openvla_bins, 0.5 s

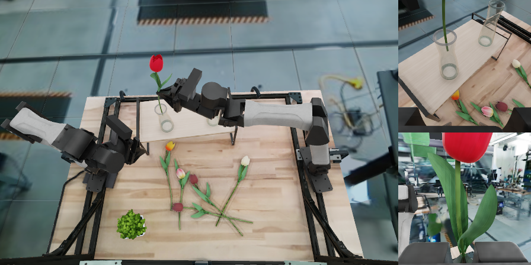R -127 -126 774, -90 -41 12, 42 -83 36, 3. L -212 58 839, 58 -26 77, 74 55 -38, 40. Camera 1035, -5 -43 -90

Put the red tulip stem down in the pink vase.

126 138 153 114 144 121 0 156 173 161 84 78 84 138
